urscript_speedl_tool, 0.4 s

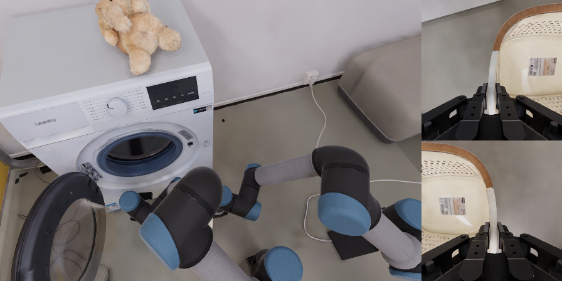R 4 1182 312, -13 99 -1, 99 13 6, 10. L -288 1180 294, 4 100 0, 100 -4 7, 11. Camera 1371, 0 85 53, 100 0 0

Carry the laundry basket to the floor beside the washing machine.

speedl(in_tool([0.012, 0.029, -0.041, 0.00, 0.00, 0.00]), a=5) # right
rq_move(255) # right
speedl(in_tool([0.011, 0.033, -0.033, 0.00, 0.00, 0.00]), a=5) # left
rq_move(255) # left
